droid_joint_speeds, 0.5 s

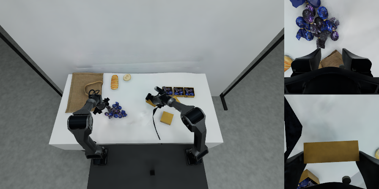R joints 27 116 -73 4 26 57, 387 -50 115, 36 26 -90, 40 83 40, 85. L joints 1 103 -56 4 41 -52, 326 319 115, 13 3 -99, -77 64 -8, 47. Camera -116 29 1141, 48 0 -88, 0 -100 0

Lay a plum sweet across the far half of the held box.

[0.09, -0.04, 0.26, -0.33, -0.49, -0.26, 0.17, 0.00, 0.00, 0.00, 0.00, 0.00, 0.00, 0.51]
